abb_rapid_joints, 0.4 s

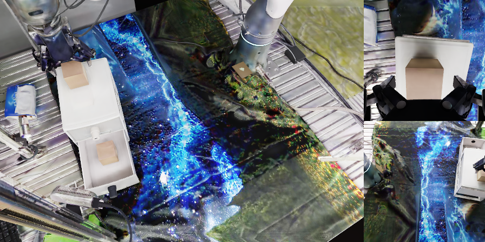R joints 1 -24 3 91 -5 25 102, 654 -86 242, 0 -5 -100, -99 12 0, 95. Camera 614 504 895, -24 -39 -89, -88 47 3
MoveAbsJ [0.8,-24.5,3.4,90.9,-4.9,25.0,102.0], vmax, fine, tool0;
g_MoveTo 94.5;

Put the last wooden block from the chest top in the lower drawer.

MoveAbsJ [0.7,-24.6,3.4,90.5,-4.8,24.6,101.8], vmax, fine, tool0;
g_MoveTo 20.6;
